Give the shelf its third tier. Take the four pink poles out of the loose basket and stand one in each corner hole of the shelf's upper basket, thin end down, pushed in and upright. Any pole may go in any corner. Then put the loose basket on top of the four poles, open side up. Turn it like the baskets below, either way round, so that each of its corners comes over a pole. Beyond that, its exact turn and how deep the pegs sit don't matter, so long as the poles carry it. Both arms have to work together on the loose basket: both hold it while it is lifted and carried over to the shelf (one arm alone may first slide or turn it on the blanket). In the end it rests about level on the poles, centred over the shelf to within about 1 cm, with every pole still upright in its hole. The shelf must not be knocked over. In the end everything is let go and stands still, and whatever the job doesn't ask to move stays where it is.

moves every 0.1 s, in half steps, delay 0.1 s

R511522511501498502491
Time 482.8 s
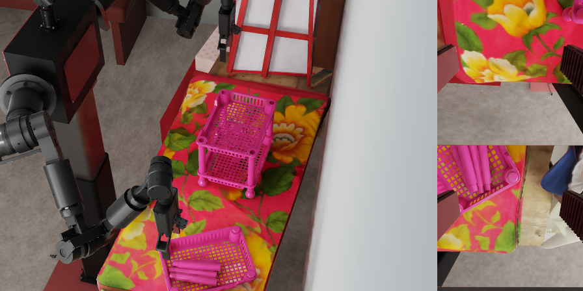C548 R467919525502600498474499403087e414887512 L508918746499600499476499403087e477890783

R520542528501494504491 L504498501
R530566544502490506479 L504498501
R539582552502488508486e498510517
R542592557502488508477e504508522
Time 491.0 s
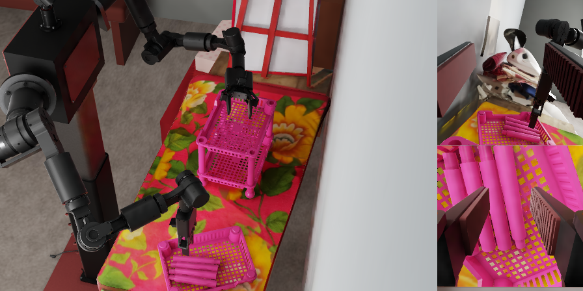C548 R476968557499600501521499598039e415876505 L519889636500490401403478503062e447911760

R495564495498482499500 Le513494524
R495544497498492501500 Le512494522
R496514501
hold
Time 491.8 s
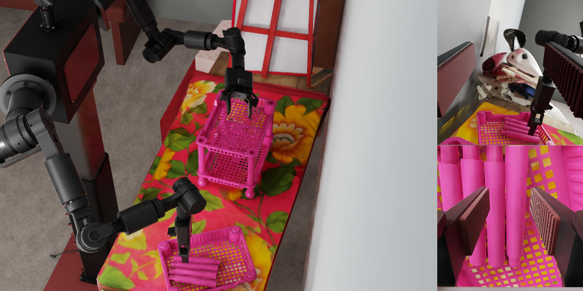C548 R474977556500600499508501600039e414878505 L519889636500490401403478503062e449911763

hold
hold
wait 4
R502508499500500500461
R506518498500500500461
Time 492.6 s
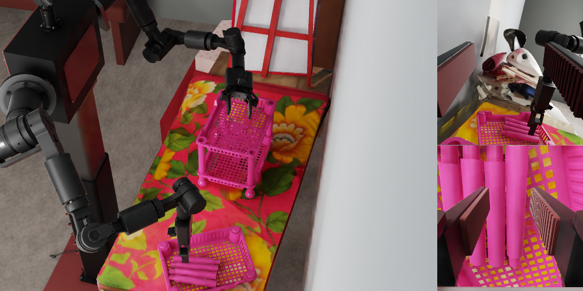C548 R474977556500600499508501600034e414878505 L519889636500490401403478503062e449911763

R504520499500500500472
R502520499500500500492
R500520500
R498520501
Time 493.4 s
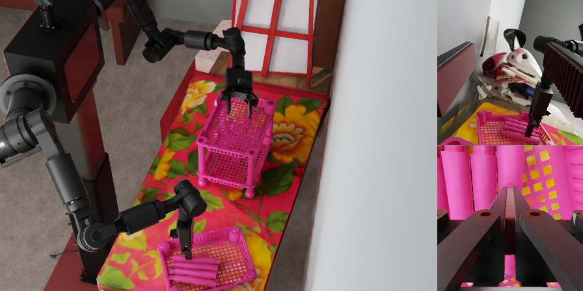C548 R476982559501600500508500600000e414881508 L519889636500490401403478503062e449911763

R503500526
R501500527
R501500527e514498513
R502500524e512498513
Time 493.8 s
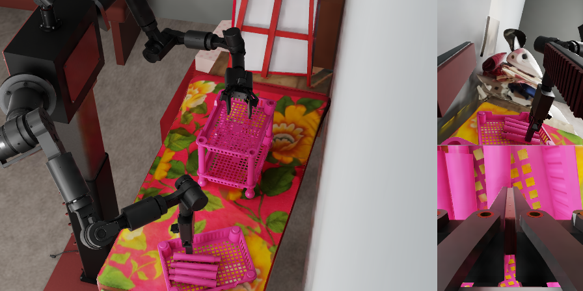C548 R476982564501600500508500600000e416882511 L519889636500490401403478503062e449911763

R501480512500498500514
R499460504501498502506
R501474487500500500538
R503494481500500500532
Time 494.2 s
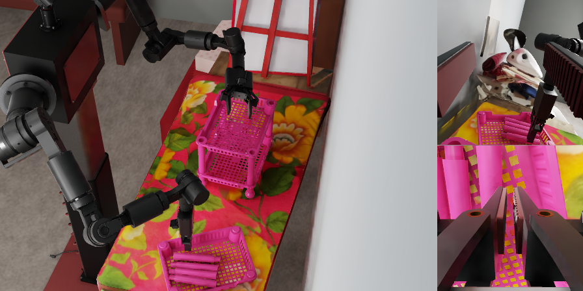C548 R476979566500600500507500600010e417881512 L519889636500490401403478503062e449911763

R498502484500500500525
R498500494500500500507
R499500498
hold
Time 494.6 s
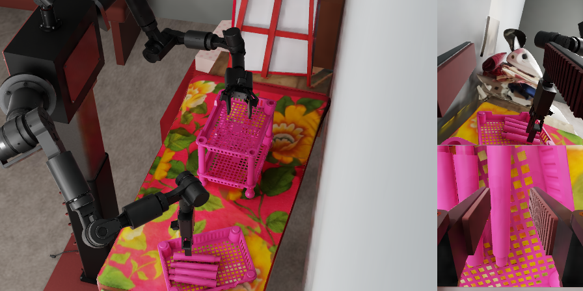C548 R476978563500600500507500600037e417880510 L519889636500490401403478503062e449911763

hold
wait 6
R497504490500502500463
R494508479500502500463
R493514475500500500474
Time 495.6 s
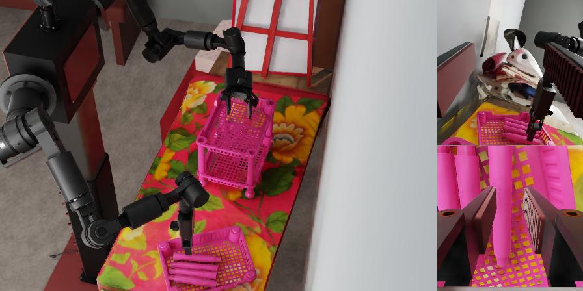C548 R476979562500600500508500600016e417880510 L519889636500490401403478503062e449911763

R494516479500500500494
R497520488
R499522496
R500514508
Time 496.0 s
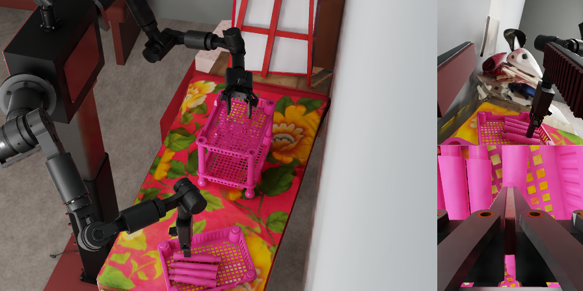C548 R475981559500600500508500600000e415880508 L519889636500490401403478503062e449911763

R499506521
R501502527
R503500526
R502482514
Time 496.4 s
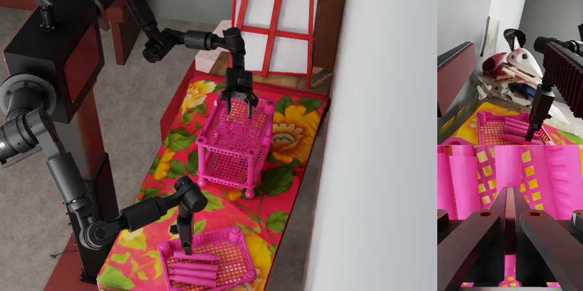C548 R476982563501600500508500600000e415881510 L519889636500490401403478503062e449911763

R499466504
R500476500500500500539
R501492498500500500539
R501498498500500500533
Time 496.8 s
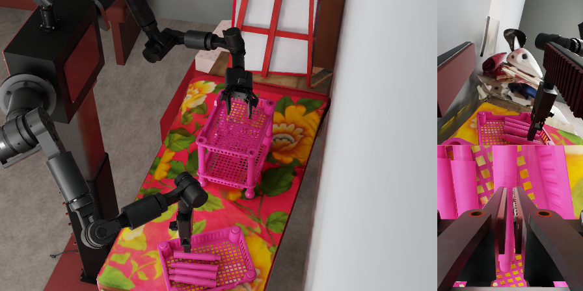C548 R475979564500600500508500600015e416881510 L519889636500490401403478503062e449911763

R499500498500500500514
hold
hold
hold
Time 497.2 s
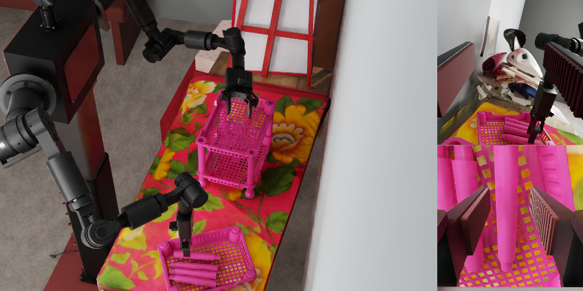C548 R475979563500600500508500600038e416881510 L519889636500490401403478503062e449911763

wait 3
R502512499
R503526497
R503528497
R500526500
R498526501
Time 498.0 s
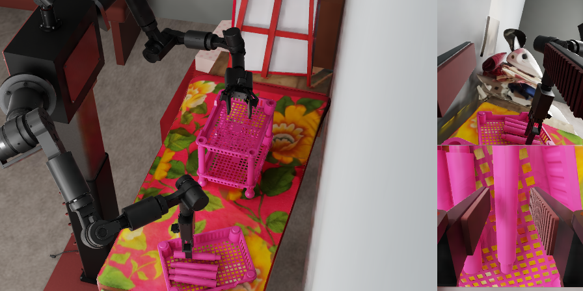C548 R477982563501600500508500600038e416882511 L519889636500490401403478503062e449911763

R498526501
R500516500500502500462
R500506500500502500462
R500500500500500500473
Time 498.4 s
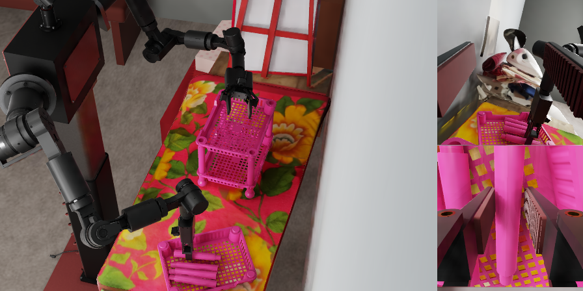C548 R476986563501600500508500600024e415883512 L519889636500490401403478503062e449911763

R500500500500500500480
R498500501500500500480
R500500500500500500480
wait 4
R500470500
R500438500
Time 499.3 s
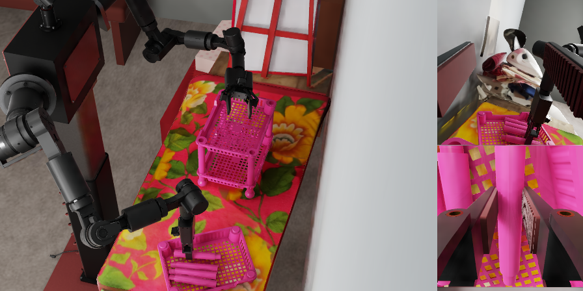C548 R476986563500600500509500600021e416882512 L519889636500490401403478503062e449911763

R506404507502504501490
R512382513507508502490
R528390536516524506490
R539406554526538512490
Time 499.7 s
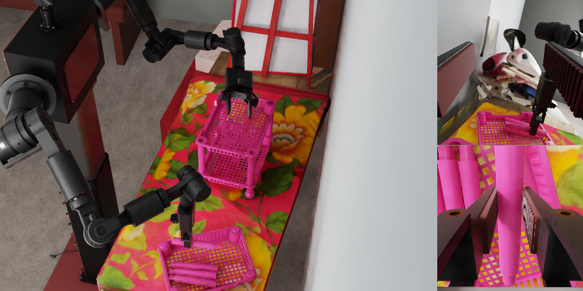C548 R476967565497600504515497599021e419877509 L519889636500490401403478503062e449911763

R544414563531544514490
R544416563529544515490
R544416565528542513490
R543416567530544513490
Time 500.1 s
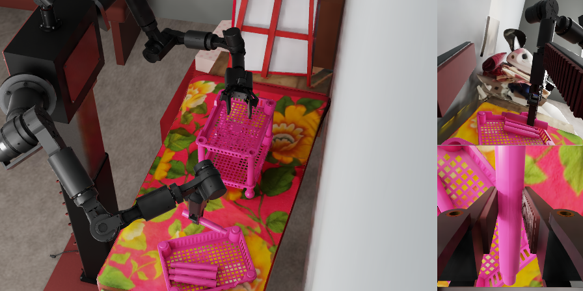C548 R485950578493597525546481587021e425875513 L519889636500490401403478503062e449911763

R542418565530544513490
R542418563531542514490
R542416563531542514490e512512530
R544416563528542513490e508518531
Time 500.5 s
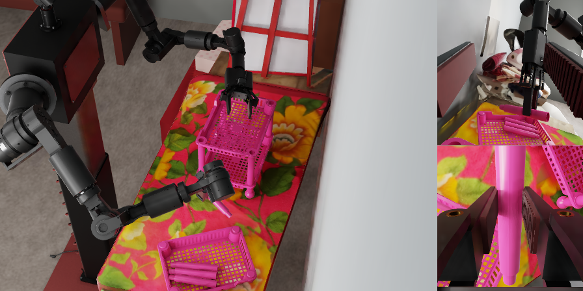C548 R494933591495588547574471561021e428875518 L519889636500490401403478503062e449911763

R542418565528542513490
R542418563530542513490
R542418563530542513490
R542416563530542513490
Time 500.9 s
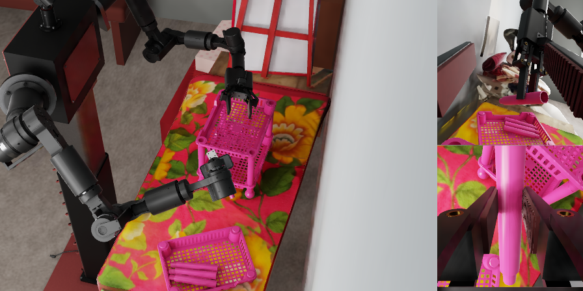C548 R503916604505576565592472527021e429879523 L519889636500490401403478503062e449911763

R542416563530542511490
R541418561530542511490
R539418562528542511490
R539418562528542511490
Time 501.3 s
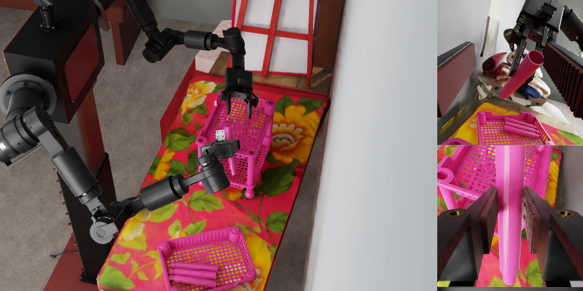C548 R512899617521562575597480490021e428884529 L519889636500490401403478503062e449911763

R541418561528542511490
R541420561528542511490
R533430553523534508490
R526442543520526505490e499516556
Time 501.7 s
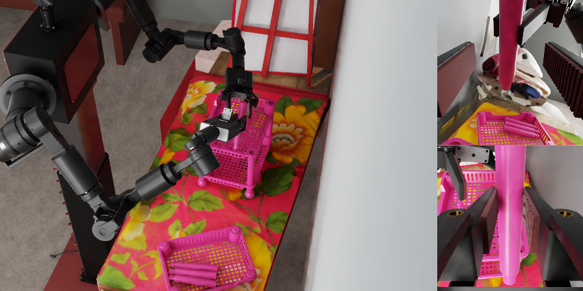C548 R520883629540550577590495457021e427889538 L519889636500490401403478503062e449911763

R514470523511514503490e499510535
R503490510
hold
hold
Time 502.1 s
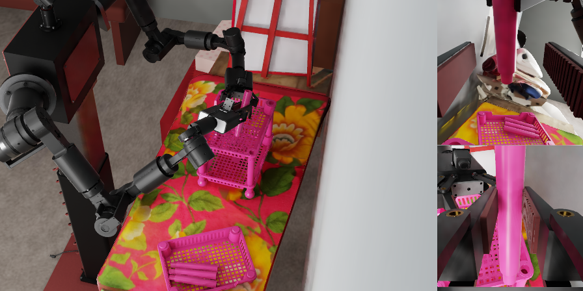C548 R523877633546545577586500449021e426891544 L519889636500490401403478503062e449911763

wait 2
L504500476500500500485
L508502452500500500485
L504498445500502500483
L499494449500502500495
L499496471500500500460
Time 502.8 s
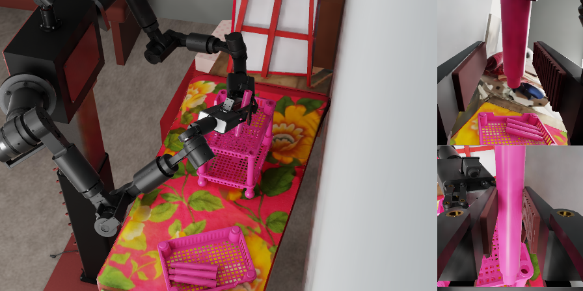C548 R523877633546545577586500449021e426891544 L520890629500491400403477502042e451910759

L499498490500500500460e507498504
L499498498500500500472e507498511
L500500500500500500478
L500500500500500500478
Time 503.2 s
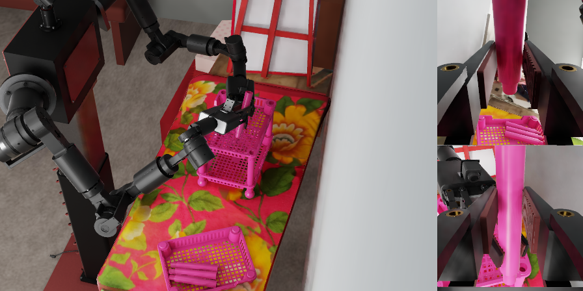C548 R523877632546546576586499448021e426891544 L520890625500491400403477502023e452910758

L500498500500500500478
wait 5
R500500500500500500524
R500500500500500500523
R500500500499500498521
R500500500499500498507
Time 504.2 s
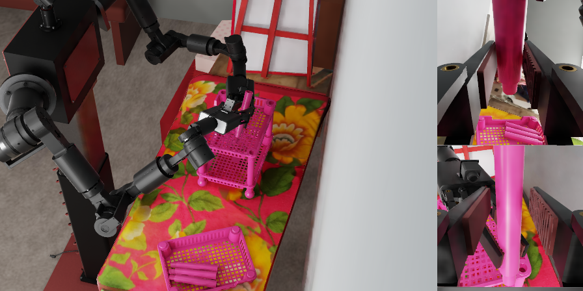C548 R523877632546545576585500448040e426891544 L520889625500491400403477503023e453910758

hold
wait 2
R485488475498500501506
R469478448499502502506
R467518424493512514505 L502500531
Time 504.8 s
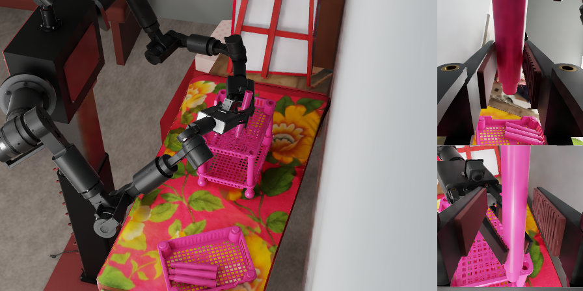C548 R521875630546546576586500448045e426891542 L520889625500491400403477503022e453909759

R468564411488522524500 L505500563504500499490
R470592411483526529500 L533512591522496496490e523484587
R473602414482528532500 L559520604539492492490
R473604414481528530500 L574522615548490487490
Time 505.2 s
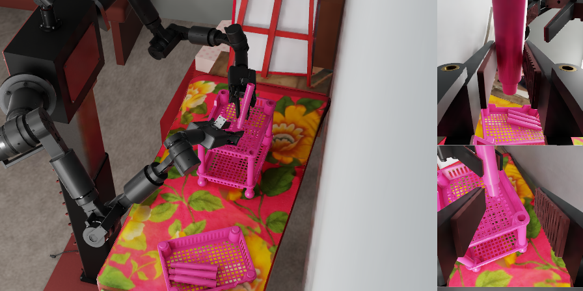C548 R514888613547560565575511435046e422892534 L523890638501500400403478499022e456907769

R471604415483528529500 L574524615550490486490
R469606415484530531500 L574524615550490485490
R469606417482530532500 L574522615550490486490e560434561
R467604418482530532496 L576520614548490487490e558432545
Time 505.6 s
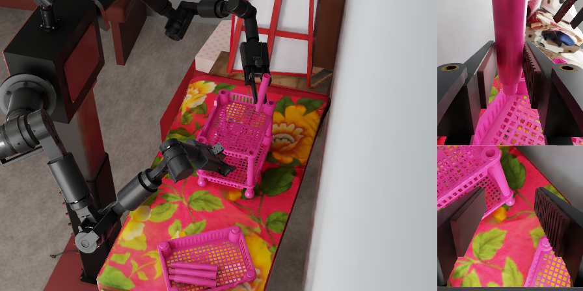C548 R509909596544577546556517419046e417894529 L539897662510535407402487485022e468895788

R467602418483530529500 L575516608546492488490
R465604416483530529500 L548536572531494492490
R465604416484530531500 L526552536517496495490
R466602418484530531500 L506538513506500500490
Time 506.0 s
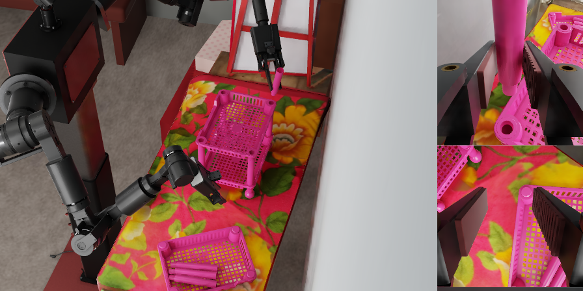C548 R502930579534590527533516407043e414896527 L552901680518557420403500478022e477884795

R466600420483530529500 L501512504
R464604419483530529500
R464600419483530529500
R464602421485530529500
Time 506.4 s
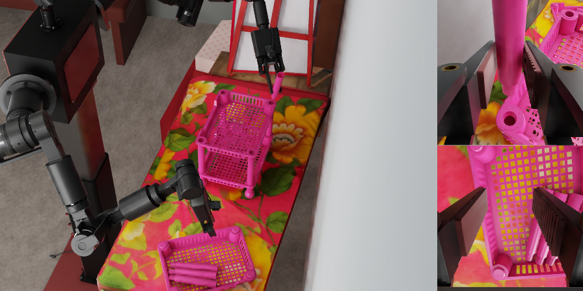C548 R495951561517598510508509401043e412896527 L552905681518559421402500478022e476884795

R468600426485528529500
R479592452491518519500
R490584478496510509500
R494548491499504504500
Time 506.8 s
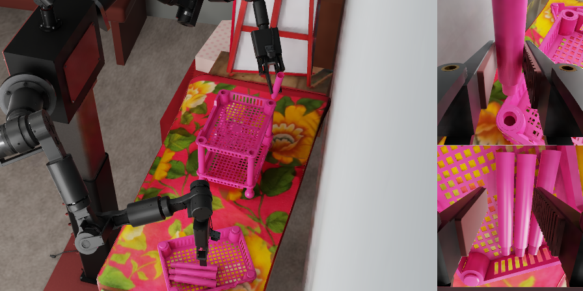C548 R490971548502600500490500401043e413896528 L552905681518559421402500478022e476884795

R495516497
hold
hold
hold
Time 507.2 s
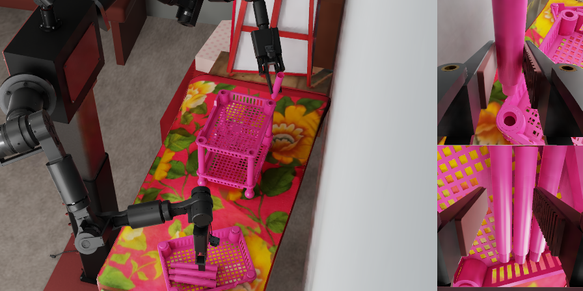C548 R488975548499600500489500401043e412897529 L552905681518559421402500478022e476884796

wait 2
R501512502500500500460 L490530517504500499490
R499524504498500501460 L482558534506500500490
R499526504499498498469 L486562531
R497526505500498500489 L494552522
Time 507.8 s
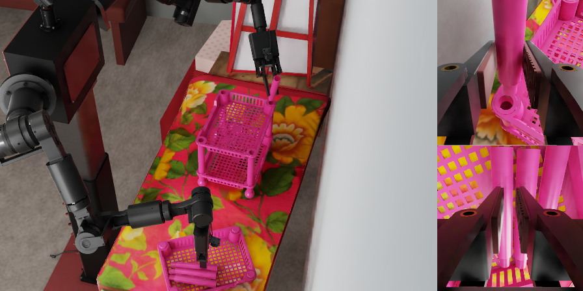C548 R489978548500600499490499401006e412898530 L550912685517561423402501479022e473886798

R496528501 L497538511
R498526501 L497530505
R499514513 L498522501
R502504524 L501518502
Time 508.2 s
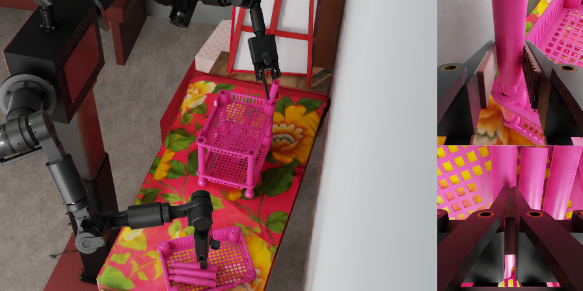C548 R489982549500600499490499400000e411899531 L550918687518560422402501478022e469888799

R504500530 L499514498
R504500530 L499510496
R504500530 L499506498491500498490
R502500531 L500504500484500496490
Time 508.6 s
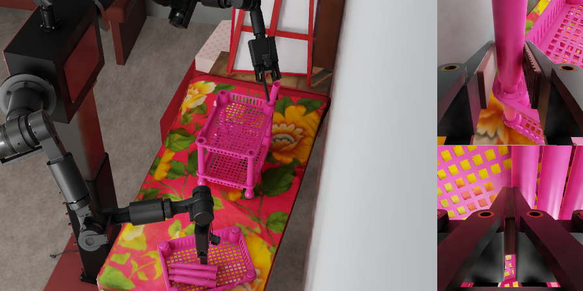C548 R489983554500600499490499400000e412899534 L550920686518559422402502478022e468890798

R501482518500500500514 L498508509474498497490
R502462506500500500506 L496510516465498495490
R500474492500500500538 L495514518462498498490
R501494481499500498533 L494514516462498498490
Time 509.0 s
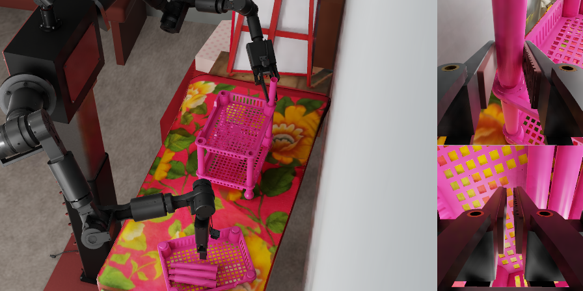C548 R489980558500600499491499400010e413899535 L550921688520542411402503479022e459896798

R498502486500500500525 L498508509477498500490
R497502495500500500507 L499504502493498504490
hold
hold
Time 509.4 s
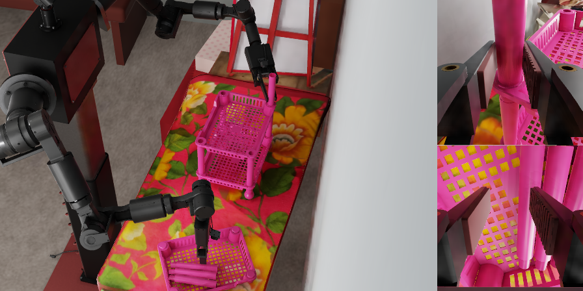C548 R489979556500600499491499400037e413898534 L550922689521529407402501478022e453901795

hold
hold
R501502489500502500462 L500502500500500500522
R500504477500502500462 L500502500500500500522
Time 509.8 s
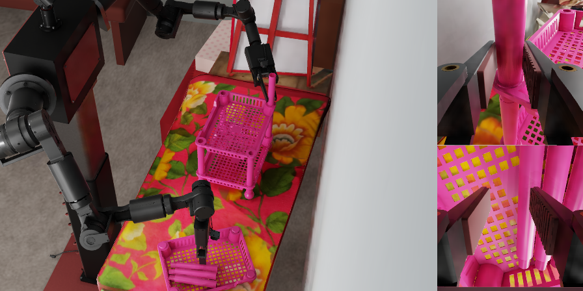C548 R489979556500600499490499400032e413899534 L549922689521529407402501478023e453901796

R499504473500500500474 L493488527500500500524
R499504471500500500494 L488472555500500500510
R500508475 L470462564498500501509
R499512480 L455454564494500502507
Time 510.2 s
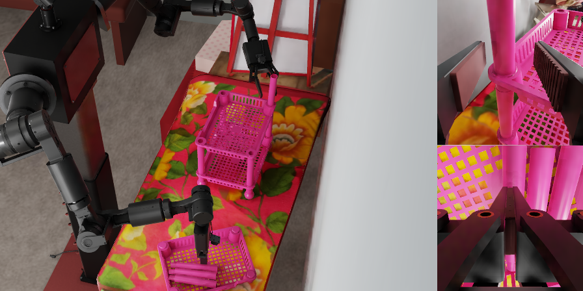C548 R489980551500600499490499400000e412898532 L546919695520529406402500479046e450900799

R499518490 L425456508487500506508
R499522496 L403460456482502509505
R501514512 L408462413479506508505
R502504524 L431462396479506508500
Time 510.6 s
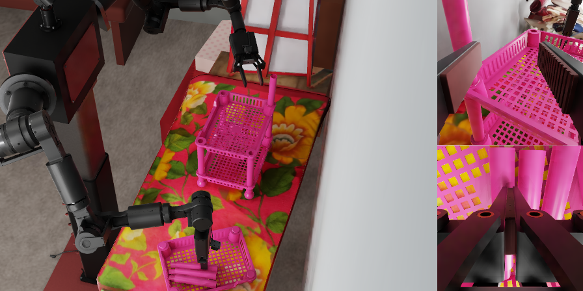C548 R489983549501600499490499401000e411899531 L531910695518521404402494480053e439902802

R504500530 L451460381479506508505e488538426
R502500531 L464460373481508507500e508538413
R502500531 L475458370479510508505
R504500530 L481458368479512508500
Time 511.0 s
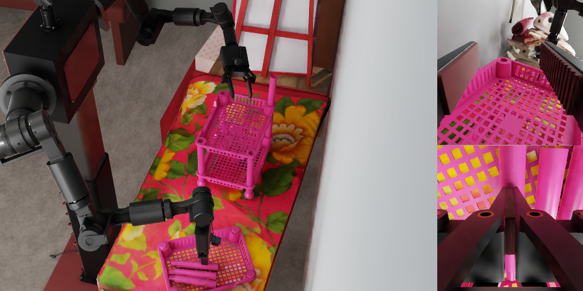C548 R490983554501600499489499401000e412899534 L521903671512509401402485486056e436908789

R503480518500500500514 L487460369479514508500
R500462508500500500506 L492458370479514508500
R504476493500500500538 L498464391483512507500
R512494482500500500533 L500468409486510504500
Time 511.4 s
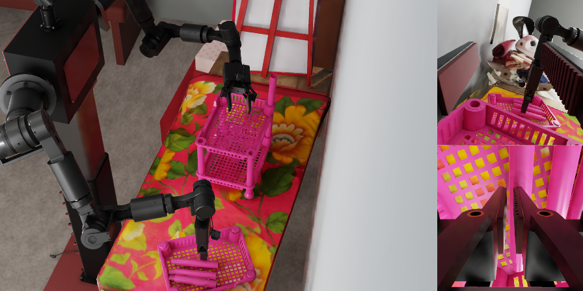C548 R489980557500600499490499401010e413899535 L519896646503496400402479498058e444911772

R508500485500500500525 L501480450492506502500
R503500495500500500507 L500492484
hold
hold
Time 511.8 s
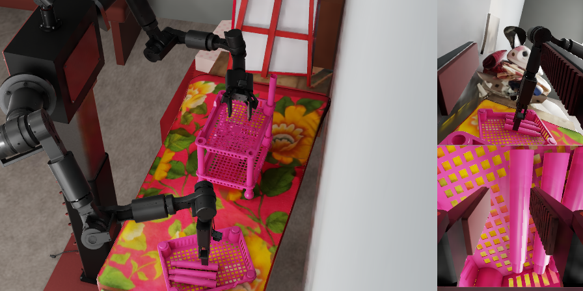C548 R490979555500600499490499401037e414898535 L519892636499491400403478503058e449911764

hold
hold
R495502491500500500462
R491504484500500500462
R490506478500502500474
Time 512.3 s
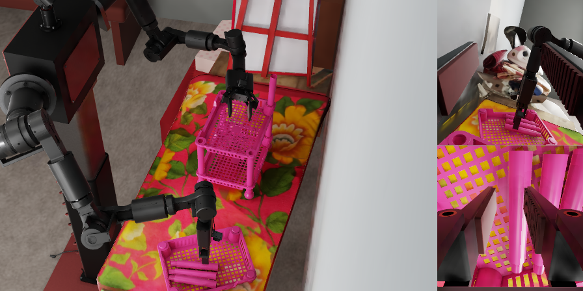C548 R490979554500600499490499401016e414898534 L519892636499491400403478503058e449911764

R488508478500502500494
R492514486
R496518493
R498520499
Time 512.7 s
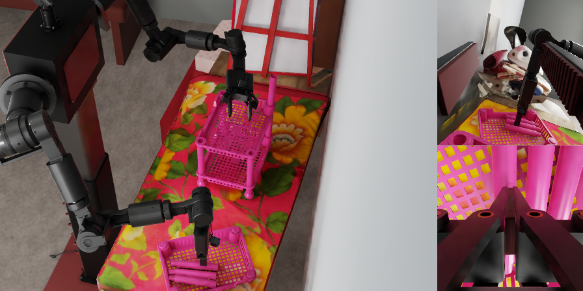C548 R489981551500600499489499401000e412899532 L519892636499491400403478503058e449911764

R498522501
R500514508
R501504520
R503500526
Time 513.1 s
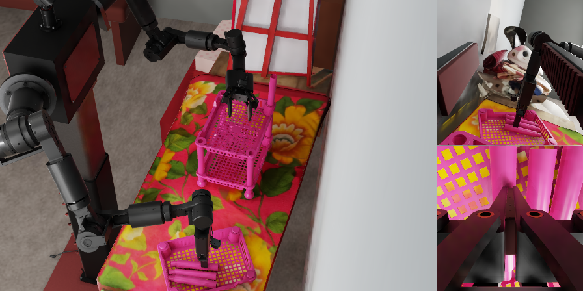C548 R490983551501600500489500401000e411899533 L519892636499491400403478503058e449911764

R503500526
R502484514
R500466506
R500472500500500500539
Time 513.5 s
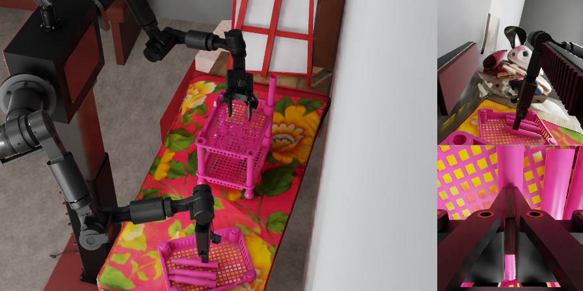C548 R489982555500600499489499401000e412899535 L519892636499491400403478503058e449911764

R501486498500500500539
R499496498500500500532
R500498500500500500513
hold
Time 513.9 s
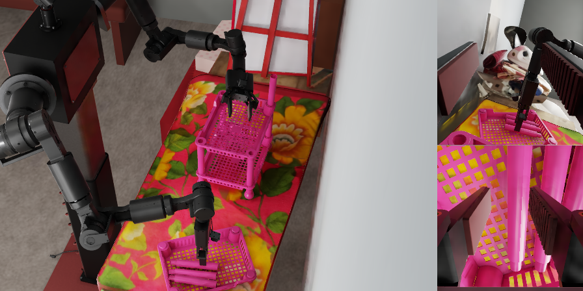C548 R489980555500600499489499401037e413899534 L519892636499491400403478503058e449911764

hold
hold
R497502488500500500462
R494504477500502500463
R496510476500502500474
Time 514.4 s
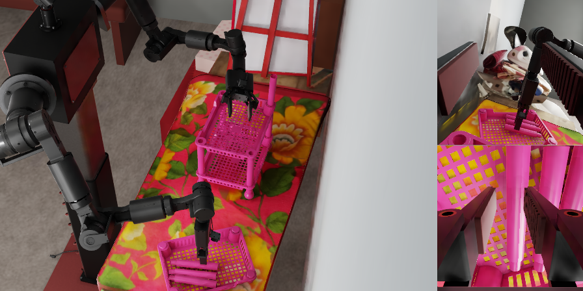C548 R489980554500600499489499401017e412899534 L519892636499491400403478503058e449911764

R495516483500500500494
R498520492
R499524498
R500516508
